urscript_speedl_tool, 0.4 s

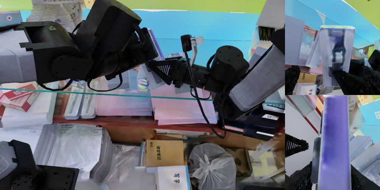R 16 412 388, -91 1 41, 34 59 73, 45. L -35 354 370, 32 62 72, 87 -50 4, 94. Camera 539, -4 82 57, 100 5 0

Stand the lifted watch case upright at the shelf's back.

speedl(in_tool([0.000, 0.000, 0.000, 0.00, 0.00, 0.00]), a=5) # right
rq_move(184) # right
speedl(in_tool([0.012, -0.011, 0.039, 0.04, -0.02, -0.03]), a=5) # left
rq_move(0) # left
